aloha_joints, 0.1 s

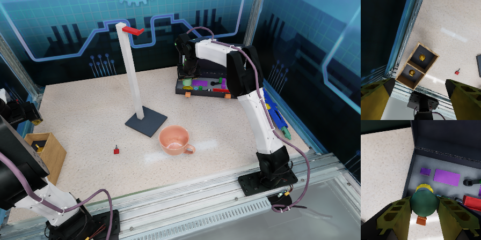R joints 17 136 122 -50 10 22, 548 -172 86, 44 -5 -89, -12 -99 0, 43. L joints 28 83 86 -78 2 5, 260 435 228, 23 10 -97, 37 -93 0, 93. Camera -225 73 694, 64 -17 -75, -26 -96 0
[0.484, 1.454, 1.499, -1.364, 0.032, 0.088, 1.00, 0.300, 2.379, 2.122, -0.880, 0.183, 0.379, 0.46]

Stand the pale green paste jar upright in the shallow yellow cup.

[0.484, 1.454, 1.499, -1.364, 0.032, 0.088, 1.00, 0.298, 2.368, 2.119, -0.886, 0.193, 0.391, 0.00]
